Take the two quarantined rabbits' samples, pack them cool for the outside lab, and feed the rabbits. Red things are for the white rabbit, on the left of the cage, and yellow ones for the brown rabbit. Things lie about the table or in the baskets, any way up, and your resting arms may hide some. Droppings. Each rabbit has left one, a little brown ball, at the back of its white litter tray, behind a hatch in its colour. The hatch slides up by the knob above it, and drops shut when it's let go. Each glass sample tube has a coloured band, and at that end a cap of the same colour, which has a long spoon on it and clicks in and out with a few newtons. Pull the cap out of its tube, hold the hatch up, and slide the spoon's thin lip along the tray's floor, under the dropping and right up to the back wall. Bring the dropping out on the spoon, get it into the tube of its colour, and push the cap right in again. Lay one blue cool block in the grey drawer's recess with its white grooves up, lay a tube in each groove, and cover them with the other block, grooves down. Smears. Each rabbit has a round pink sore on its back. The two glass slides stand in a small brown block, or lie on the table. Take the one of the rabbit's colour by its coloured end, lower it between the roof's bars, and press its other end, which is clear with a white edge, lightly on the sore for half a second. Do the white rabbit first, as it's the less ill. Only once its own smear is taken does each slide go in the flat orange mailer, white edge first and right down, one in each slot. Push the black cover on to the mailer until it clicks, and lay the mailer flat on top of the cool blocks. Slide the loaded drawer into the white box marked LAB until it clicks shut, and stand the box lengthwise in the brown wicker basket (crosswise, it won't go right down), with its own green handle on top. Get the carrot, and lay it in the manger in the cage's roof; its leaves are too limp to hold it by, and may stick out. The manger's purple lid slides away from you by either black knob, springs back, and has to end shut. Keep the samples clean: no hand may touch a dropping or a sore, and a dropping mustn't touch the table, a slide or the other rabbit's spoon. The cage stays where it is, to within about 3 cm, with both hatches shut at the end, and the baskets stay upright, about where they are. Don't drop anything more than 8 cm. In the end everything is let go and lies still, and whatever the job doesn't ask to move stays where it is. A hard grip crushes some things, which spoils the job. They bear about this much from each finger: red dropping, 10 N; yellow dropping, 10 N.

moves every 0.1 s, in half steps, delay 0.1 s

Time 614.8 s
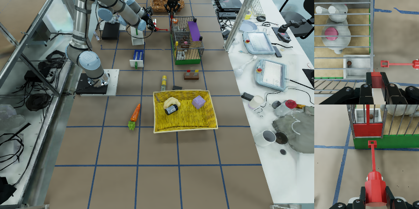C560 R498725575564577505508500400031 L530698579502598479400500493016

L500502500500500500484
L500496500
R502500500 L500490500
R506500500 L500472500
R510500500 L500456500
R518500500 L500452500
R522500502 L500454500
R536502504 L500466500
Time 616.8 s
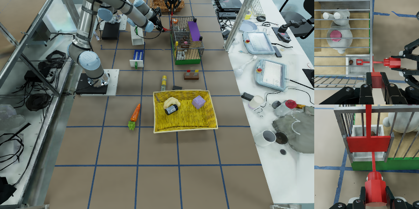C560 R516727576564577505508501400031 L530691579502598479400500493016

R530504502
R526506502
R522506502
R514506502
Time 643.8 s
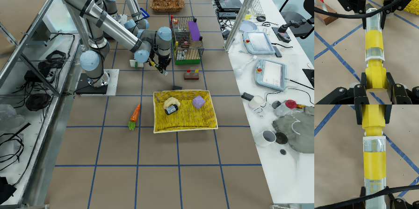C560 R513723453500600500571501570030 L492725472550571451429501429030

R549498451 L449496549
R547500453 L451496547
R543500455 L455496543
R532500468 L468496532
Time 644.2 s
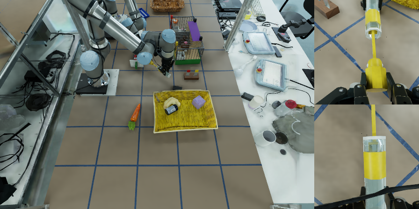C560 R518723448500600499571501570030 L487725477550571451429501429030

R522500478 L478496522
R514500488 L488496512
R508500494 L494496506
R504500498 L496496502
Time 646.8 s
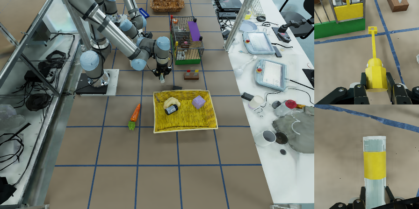C560 R509734445499600500598501522030 L499724492564576489486498401030

R490546500500512500490 L528500522502466504490
R494530500 L516502514502480502490
R498518500 L508502508500490500490
R498510500500502500524 L504504504
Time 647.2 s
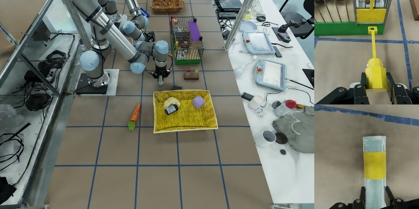C560 R507740445499600500599501515030 L503724496564577501504498400030

R498504500500500500524 L502504502
R498502500500500500524 L502504500
R498502500500500500524 L502504500
R498502500500500500523 L502504500
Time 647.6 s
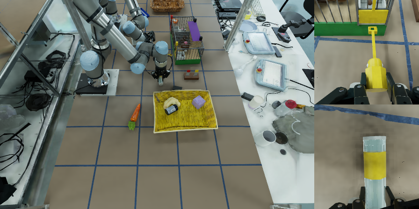C560 R507740445499600500599501514040 L503724496564577502506498400030

R500502500500500500505 L502504500
L502504500
L502504500
hold
hold
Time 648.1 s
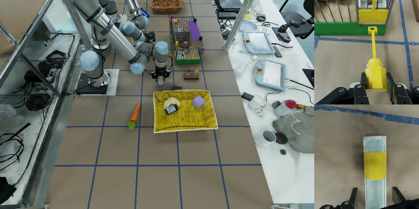C560 R507741445499600500599501514054 L504724496564577502506498400030

hold
R500486502
R502474504
R510440520502500500500
R520410536504502500500
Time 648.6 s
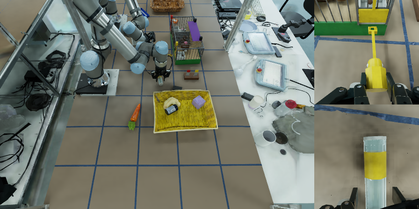C560 R507740445499600500599501514054 L504725496564577502506498400030

R537384566508502500486
R551370591510504500486
R567362617514504502486
R578358637516506502490
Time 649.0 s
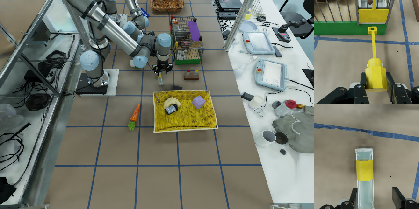C560 R512728452499600503599501514050 L504725496564577502506498400030

R586358651518506502494
R588358659518506502500
R590360663518506502500
R590362663518506502500
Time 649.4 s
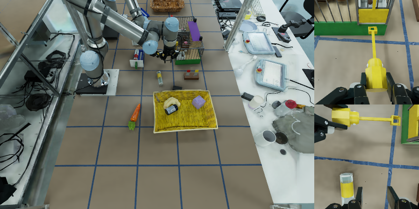C560 R522711469499599510599500511040 L504725496564577502506498400030

R582374651518506502500
R574384637516506502500
R557408609514504502500
R545428587510504502500
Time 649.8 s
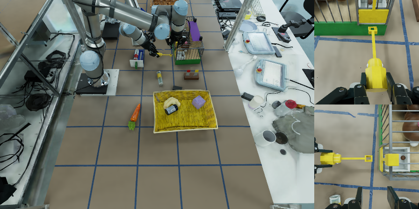C560 R532696487498598517600500509040 L504724496564577502506498400030

R529452558506502500500
R516472536
R508484520
R504492510
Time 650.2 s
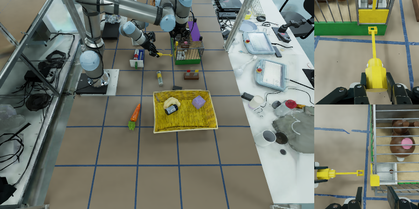C560 R537689495498598520600500508040 L504724496564577502506498400030

R502496506
hold
hold
hold
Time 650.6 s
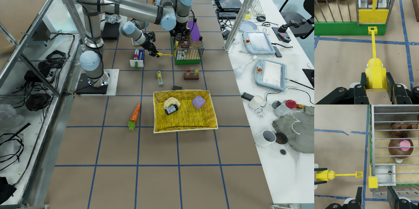C560 R537688496499598521600500508040 L504724496564577502506498400030

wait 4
R498508500
R498516502
R498538506
R498556512
R498564514
R498566514
R498552510
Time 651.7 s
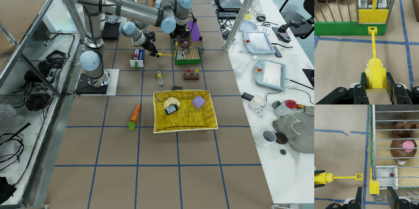C560 R537693497499598521600500508040 L504724496564577502506498400030

R500536508
R500522504500500502460
R500512502500500502460
R500506500500500500460
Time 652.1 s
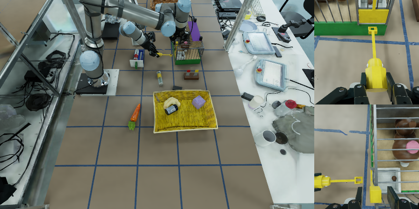C560 R537698498498598521600500508040 L504724496564577502506498400030

hold
R500502500500500500471
R500502500500500500484
R500502500500500500484
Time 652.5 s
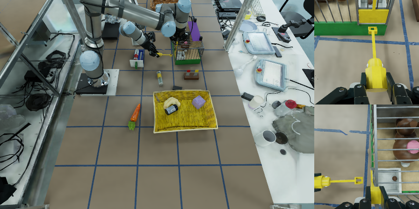C560 R537699499498598521600500508017 L504724496564577502506498400030

R500502500500500500484
R500494500
R500488500 L502500502
R500470500 L506500502
R500454500 L512500502
R500450500 L518500504
R500452500 L524500504
R500464500 L538502506
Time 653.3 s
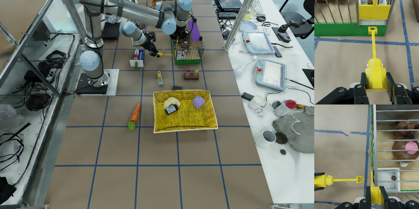C560 R537695499498598521600501508017 L505724496564577502506498400030

R500476500 L550502505
R500484500 L562504505
R500490500 L570504505
R500494500 L566508505
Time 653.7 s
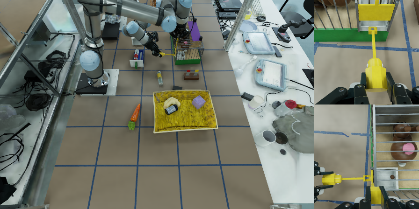C560 R537692499498598521600501508017 L510725497564577502506498400030

L562512505
L552514503
L546516503
L540514504
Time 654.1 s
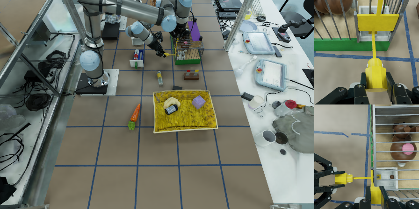C560 R537691499498598521600501508017 L517726497564577502506498400030

L536512504
L534508504
L534506502
L532504502
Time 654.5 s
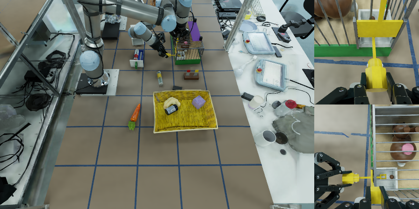C560 R537691499498598521600500508017 L521727498564577502506498400030

L532502502
L528502502
L524500502
L516500502
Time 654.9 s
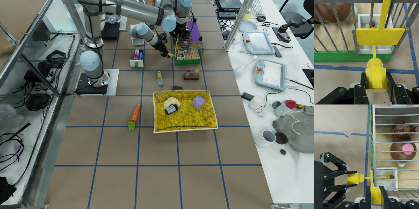C560 R537691499498598521600500508017 L525728498564577502506498400030

L510502502
L506502502
L502502502
L498500500502500498490
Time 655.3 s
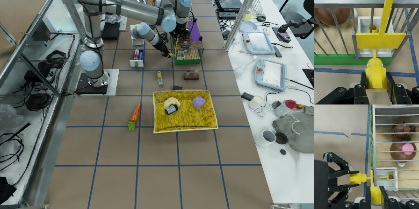C560 R537691499498598521600500508017 L526728498564577502506498400030

L496500500502500496490
L494502500502500490490
L492502500502500486490
L484504500502500484490
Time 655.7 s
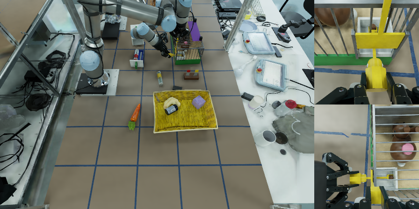C560 R537691499498598521600500508017 L526727498565576502506498400030

L476504500502500484490
L466502498502500486490
L460502498502500490490
L466500498500500492490
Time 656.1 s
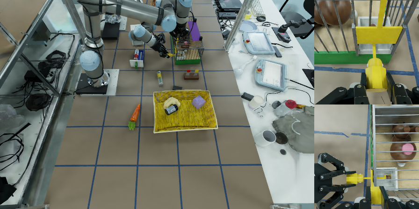C560 R537691499498598521600500508017 L523728497570572503505499400030

L472500500
L482500500
L490498500
L496498500
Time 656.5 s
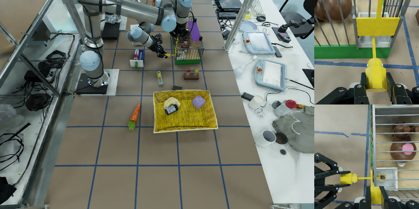C560 R537691499498598521600500508017 L520728497571570503505499400030

hold
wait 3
L494498500
L488498500
L472498496
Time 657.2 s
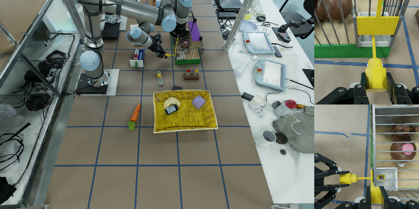C560 R537691499498598521600500508017 L519728497572570503505498400030

L456496495
L436496493
L422498493
R500508500 L420498493
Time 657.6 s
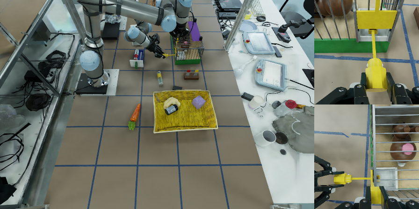C560 R537691499498598521600500508017 L514728497572569503505498400030

R500516500 L422500495
R500530500 L440500497
R500544500 L456500497
R500544500 L474500498
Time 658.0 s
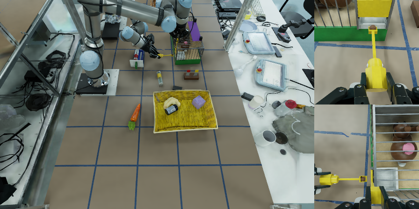C560 R537693499498598521600501508017 L505728496572569503505498400030

R500542500 L486498498
R500530500500500500536 L492498500
R500520500500500500536 L496498500
R500510500500500500536
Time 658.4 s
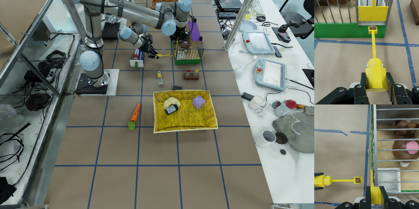C560 R537698499498598521600501508017 L503728496572569503505498400030

R500506500500500500536
R498496496500500500531
R496488492500500500513
R484472470498500498500
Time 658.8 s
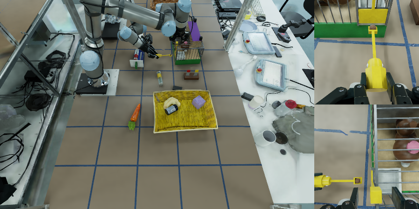C560 R537698499498598521600501508053 L503727496572569503505498400030

R473454448496498498500
R453452409490496498500
R435456379486494498500
R416472349482494498500
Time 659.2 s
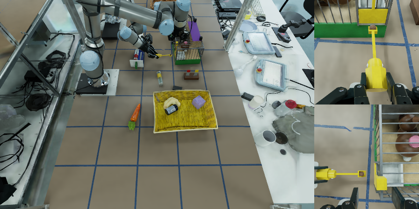C560 R534694493498598519600501508052 L503727496572569503505498400030

R404488329480492496500
R402518327480492496500
R404544329482492496500
R414586347484494496500
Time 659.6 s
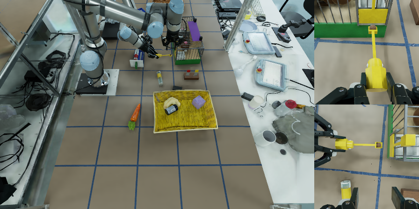C560 R523693474498599511599501512052 L503727496572569503505498400030

R422618363484494498500
R435648383486494498500
R441666397488496498500
R451656415490496498500
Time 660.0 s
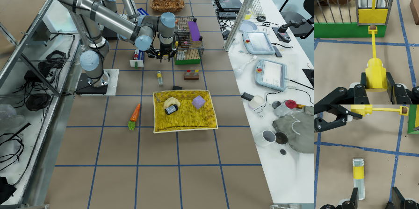C560 R514706457499600505599500514052 L503727496572569503505498400030

R459646428492498498500
R469610446494498498500
R478580462
R486550476
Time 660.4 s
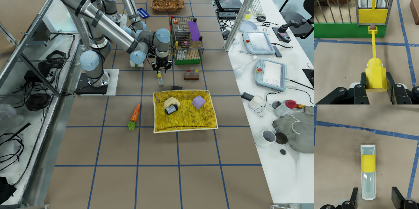C560 R509723448500600501599500516052 L503727496572569503505498400030

R492528486
R496514492
R498506494
R500502496
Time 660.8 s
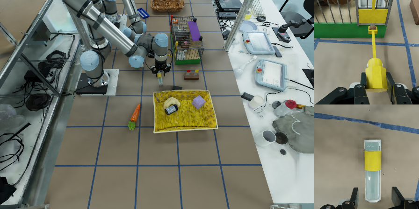C560 R507728446500600500599500516052 L503727496572569503505498400030

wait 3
R500510498
R500520498
R500542498
R500560500
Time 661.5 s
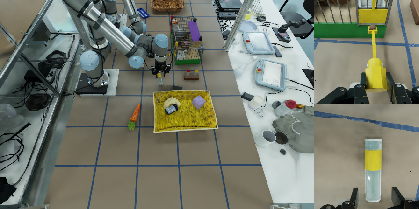C560 R507729446500600500599500516052 L503727496572569503505498400030

R500568500
R500568500
R500554500
R500540500
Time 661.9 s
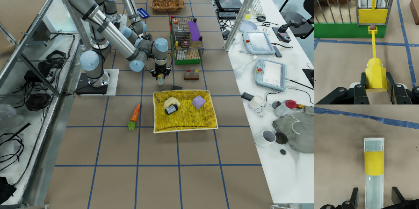C560 R507736446500600500599500516052 L503727496572569503505498400030

R500524500500500500460
R500514500500500500460
R500506500500500500460
hold
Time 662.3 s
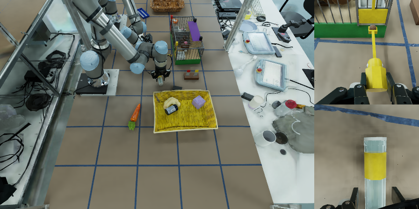C560 R507740446500600500599500516047 L503727496572569503505498400030

R500502500500500500460
R500500500500500500470
R500500500500500500470
R500500500500500500470
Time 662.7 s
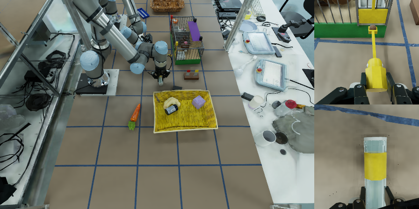C560 R507740446500600500599500516030 L503727496572569503505498400030

R500492500 L500502500500504502490
R500484500 L500500500500508502490
R500460500 L498500500500522502490
R502438500 L498498500500536502490
R502422500 L496496498500554502490
R502412500 L496494498500570500490
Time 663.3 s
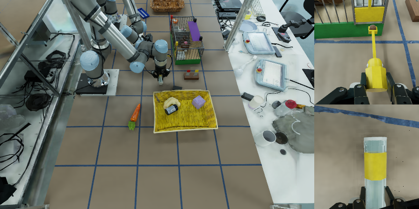C560 R507737446500600500599500516030 L503728496571570497498499400030

R502424500 L494492498500584500490
R502438500 L494492498500592500490
R500458500 L492490498500596500490
R500474500 L490490498500598500490
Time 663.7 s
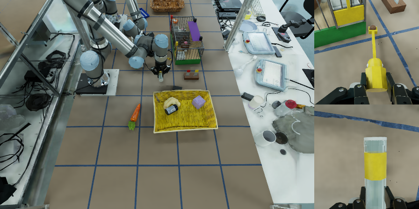C560 R507728446500600500599500516030 L502728496565572475466498406030

R500484500 L490490498500598500490
R502490500 L488490498500600500490
R502494500 L488490498498600500490
R502496500 L488490500498600500490
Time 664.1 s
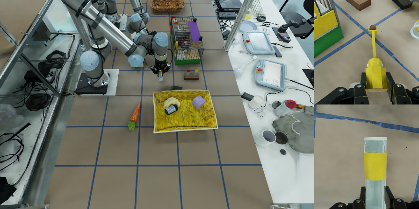C560 R507726446500600500599500516030 L501728495549572451431498428030

L488490500498596500490
L488490502498590500490
L492490502498578500490
L494490502498566500490
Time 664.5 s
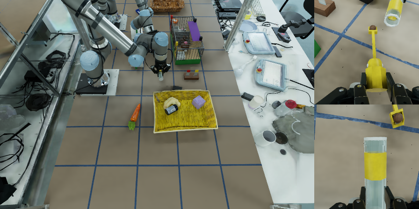C560 R507726446500600500599500516030 L499728495525573436408498461030

L496490502498546500490
L498492500498532500490
L500492500498518500490
L502494500498510500490
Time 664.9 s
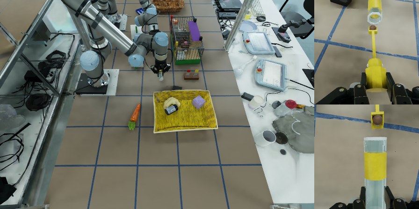C560 R507726446500600500599500516030 L499727495510573432402497482030

L502496500
L502496500
L502496498
L502496498
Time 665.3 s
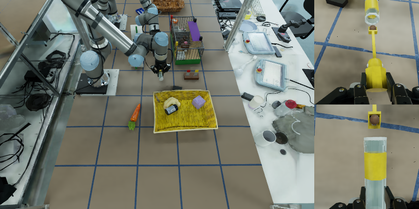C560 R507726446500600500599500516030 L499727496508572431401497485030

L502496498
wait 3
L502498496
L502500490
L502502484
L502504478
L504506472
